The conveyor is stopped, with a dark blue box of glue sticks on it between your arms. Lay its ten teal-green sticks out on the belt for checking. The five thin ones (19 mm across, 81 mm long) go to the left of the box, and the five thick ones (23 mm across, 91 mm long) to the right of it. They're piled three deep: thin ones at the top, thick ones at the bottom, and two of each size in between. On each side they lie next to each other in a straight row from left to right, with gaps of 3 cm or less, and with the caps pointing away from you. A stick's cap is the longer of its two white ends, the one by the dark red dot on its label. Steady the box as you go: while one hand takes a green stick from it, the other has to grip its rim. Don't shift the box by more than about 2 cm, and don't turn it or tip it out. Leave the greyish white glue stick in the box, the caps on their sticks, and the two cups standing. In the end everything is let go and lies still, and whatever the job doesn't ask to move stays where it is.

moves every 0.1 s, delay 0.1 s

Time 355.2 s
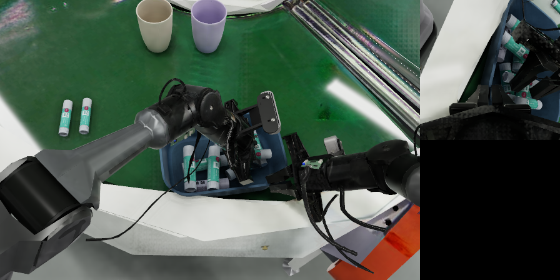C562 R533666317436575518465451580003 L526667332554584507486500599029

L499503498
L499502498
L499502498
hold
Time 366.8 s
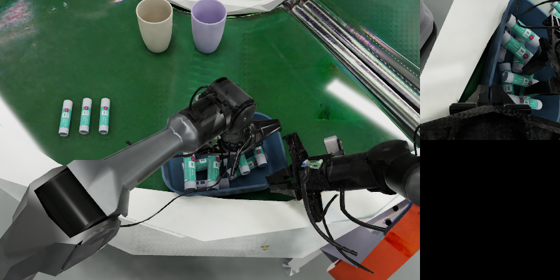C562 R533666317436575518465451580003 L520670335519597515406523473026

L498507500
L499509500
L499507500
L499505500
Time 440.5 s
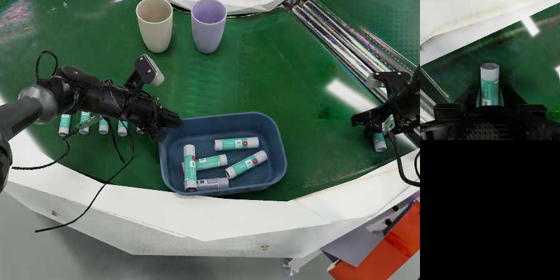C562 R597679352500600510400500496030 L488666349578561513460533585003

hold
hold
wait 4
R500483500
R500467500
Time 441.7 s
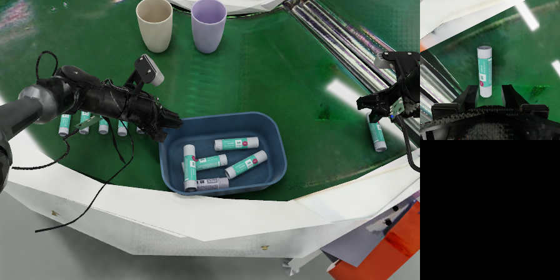C562 R592663354500599514400500496030 L488666349578561513460533585003

R418482508506500502500
R415492505506501503500
R415497500506501504500
R415497497507501505500
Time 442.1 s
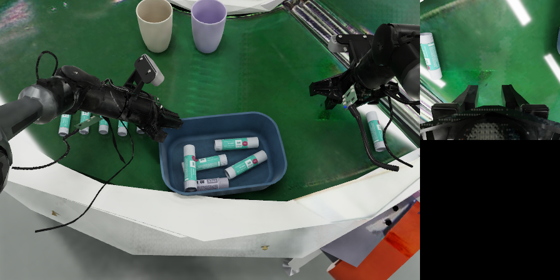C562 R565656355497598519400498495030 L488666349578561513460533585003

R417497491507501506500
R417497487507500507500
R419497481507500508500
R419496476507500508500
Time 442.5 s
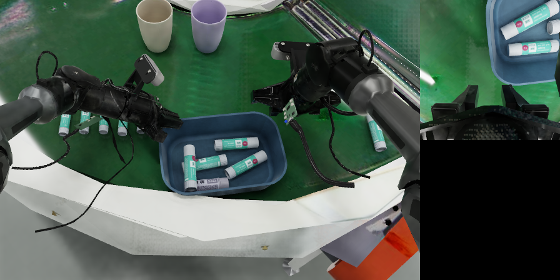C562 R537656349491597524400492495030 L488666349578561513460533585003

R422496469506500509500
R424496465505500510500
R431498463504499510500
R436500462504499510500
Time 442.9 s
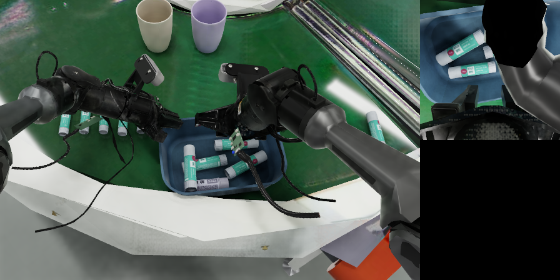C562 R511656336481595526402482495030 L488666349578561513460533585003

R453508472503499508500
R467516482503500506500
R483512495504500504500
R491506502504500502500
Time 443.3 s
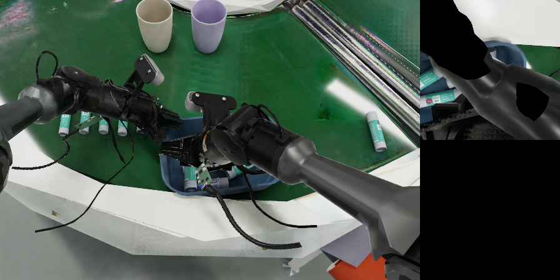C562 R497660324474593526403475495030 L488666349578561513460533585003

R495502506503499501500
R496501506503498500500
R496501506503498500500
R496501506503498500500
R496501506503498500500
R496501506503498500500
R496501506503498500500
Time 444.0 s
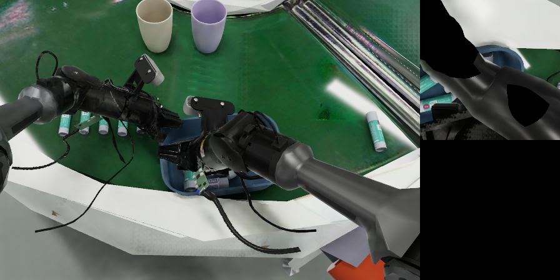C562 R496661323473593527404474496030 L488666349578561513460533585003

R497500505503498500500
R498499504
R498498503
R499499502
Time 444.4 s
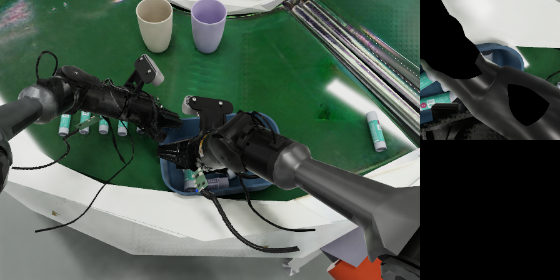C562 R496661324473592528404474494030 L488666349578561513460533585003

R499499502
R499499502
R499499502
R499499501
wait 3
R499508501
R499515501
R500516500
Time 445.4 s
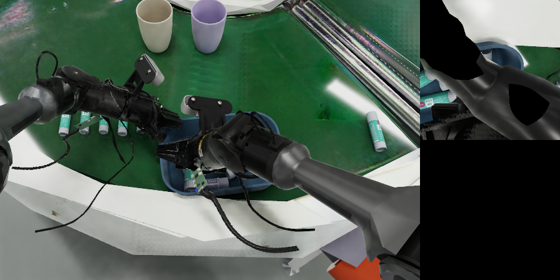C562 R495662325473592529404473493030 L488666349578561513460533585003

R500517499
R500515499
R499513499
R500512499
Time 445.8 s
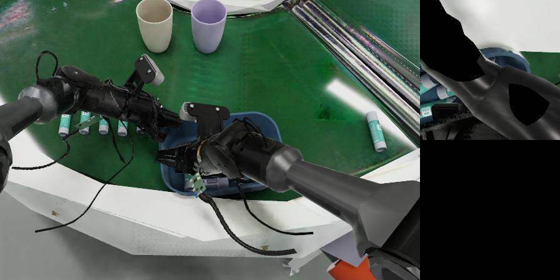C562 R495668325473592529404473493030 L488666349578561513460533585003

R500509499
R500508499
R500509499
R499510499
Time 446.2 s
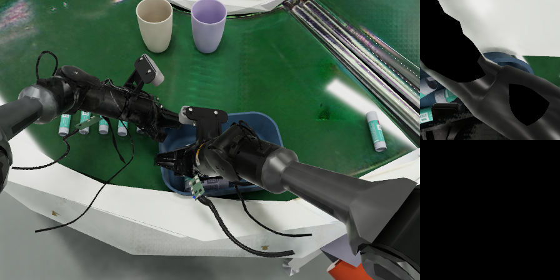C562 R495670325473592529404474492030 L488666349578561513460533585003

R500508498
R501505498
R501502498
R501501499
